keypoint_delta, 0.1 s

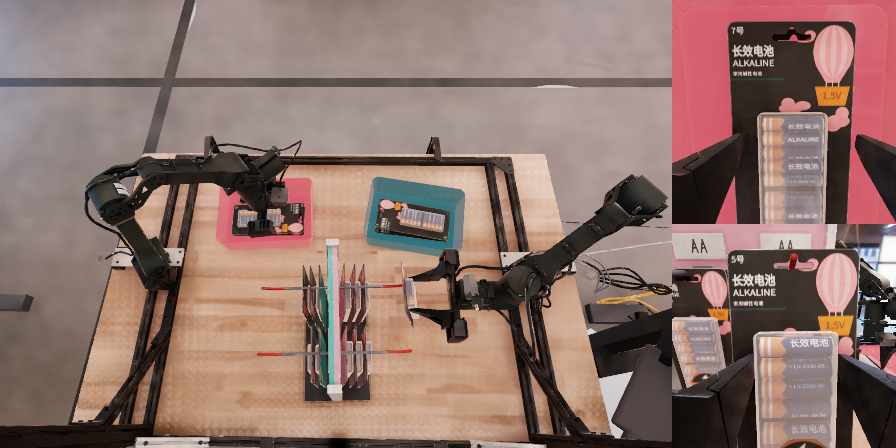R 145 790 214, -100 0 1, 1 -1 100, 56. L -190 989 488, 21 98 -1, 2 -1 -100, 79. Camera 1026, -1 91 42, 100 1 0

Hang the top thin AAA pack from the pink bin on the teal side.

R494502500500498541499499459 L501505500500499505500499496
